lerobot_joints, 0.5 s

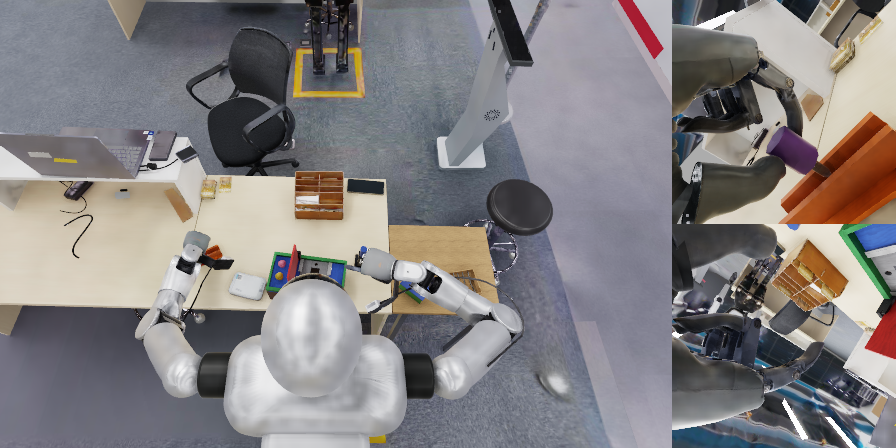R joints -45 -46 57 -117 56 19 -20, 343 -127 261, 44 15 -88, 22 94 27, 84, tips 53 95 121, 45 197 108, 15 109 55, -1 115 59, -24 114 57. L joints -37 37 -38 -54 -70 -15 -4, 499 472 72, 11 49 -86, -98 19 -2, 23, tips 40 -122 88, 43 -143 127, 17 -105 64, 1 -110 63, -23 -110 63. Camera -118 -38 1402, 48 0 -88, 1 -100 0
{"right_j1.pos": -44.9, "right_j2.pos": -46.0, "right_j3.pos": 57.1, "right_j4.pos": -117.5, "right_j5.pos": 56.1, "right_j6.pos": 19.1, "right_j7.pos": -19.9, "right_grip.pos": 87, "right_thumb_x.pos": 52.8, "right_thumb_y.pos": 94.8, "right_thumb_z.pos": 120.7, "right_index_x.pos": 45.5, "right_index_y.pos": 196.9, "right_index_z.pos": 107.8, "right_middle_x.pos": 15.3, "right_middle_y.pos": 109.0, "right_middle_z.pos": 54.7, "right_ring_x.pos": -0.7, "right_ring_y.pos": 115.4, "right_ring_z.pos": 59.2, "right_little_x.pos": -24.4, "right_little_y.pos": 113.8, "right_little_z.pos": 57.3, "left_j1.pos": -37.1, "left_j2.pos": 36.9, "left_j3.pos": -37.7, "left_j4.pos": -54.0, "left_j5.pos": -70.3, "left_j6.pos": -15.1, "left_j7.pos": -4.3, "left_grip.pos": 25, "left_thumb_x.pos": 40.5, "left_thumb_y.pos": -121.7, "left_thumb_z.pos": 88.4, "left_index_x.pos": 43.3, "left_index_y.pos": -142.6, "left_index_z.pos": 127.4, "left_middle_x.pos": 16.8, "left_middle_y.pos": -105.1, "left_middle_z.pos": 63.9, "left_ring_x.pos": 1.1, "left_ring_y.pos": -109.8, "left_ring_z.pos": 63.3, "left_little_x.pos": -22.5, "left_little_y.pos": -109.9, "left_little_z.pos": 62.7}

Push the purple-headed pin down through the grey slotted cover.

{"right_j1.pos": -44.9, "right_j2.pos": -46.0, "right_j3.pos": 57.1, "right_j4.pos": -117.5, "right_j5.pos": 56.1, "right_j6.pos": 19.1, "right_j7.pos": -19.9, "right_grip.pos": 95, "right_thumb_x.pos": 52.7, "right_thumb_y.pos": 95.2, "right_thumb_z.pos": 120.5, "right_index_x.pos": 45.4, "right_index_y.pos": 196.5, "right_index_z.pos": 108.1, "right_middle_x.pos": 15.3, "right_middle_y.pos": 109.0, "right_middle_z.pos": 54.7, "right_ring_x.pos": -0.7, "right_ring_y.pos": 115.4, "right_ring_z.pos": 59.2, "right_little_x.pos": -24.4, "right_little_y.pos": 113.9, "right_little_z.pos": 57.2, "left_j1.pos": -30.7, "left_j2.pos": 41.8, "left_j3.pos": -34.2, "left_j4.pos": -80.4, "left_j5.pos": -66.1, "left_j6.pos": -26.1, "left_j7.pos": 1.8, "left_grip.pos": 0, "left_thumb_x.pos": 40.5, "left_thumb_y.pos": -121.6, "left_thumb_z.pos": 88.4, "left_index_x.pos": 43.3, "left_index_y.pos": -142.6, "left_index_z.pos": 127.4, "left_middle_x.pos": 16.8, "left_middle_y.pos": -105.1, "left_middle_z.pos": 63.9, "left_ring_x.pos": 1.1, "left_ring_y.pos": -109.8, "left_ring_z.pos": 63.2, "left_little_x.pos": -22.5, "left_little_y.pos": -110.0, "left_little_z.pos": 62.6}
